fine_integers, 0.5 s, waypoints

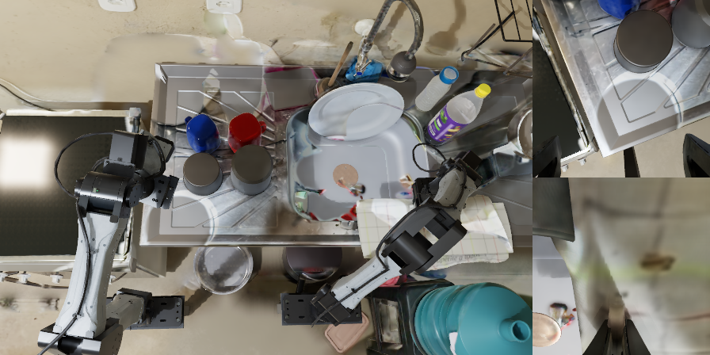R 271 -517 20, -4 0 -100, -100 -2 4, 9. L 269 166 261, 36 -14 -92, -36 -93 0, 76. Camera 0 -4 1148, 30 -7 -95, -2 -100 7
27106,-51669,2001,22221,-21796,-381,868,26928,16645,26064,29584,-5560,5870,7611

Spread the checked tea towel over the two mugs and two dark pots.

27214,-42833,3230,22161,-22234,-209,0,26735,10483,24280,28785,-8646,5501,6605
